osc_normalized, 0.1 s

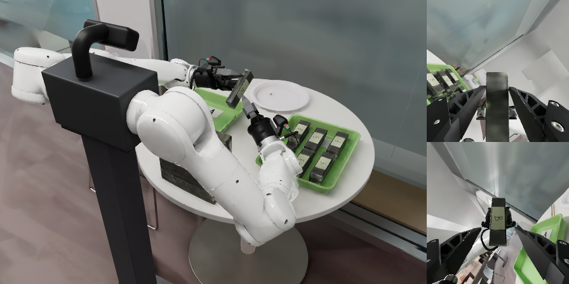R 476 -133 243, 55 76 35, 58 -5 -81, 65. L 538 -86 282, 10 -99 14, -58 5 81, 41. Camera -537 -608 922, 69 41 -60, 50 -86 -1

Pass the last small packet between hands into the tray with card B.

[0.000, 0.000, 0.000, 0.000, 0.000, 0.000, -0.84, 0.002, 0.002, 0.000, 0.000, 0.000, 0.000, 0.29]
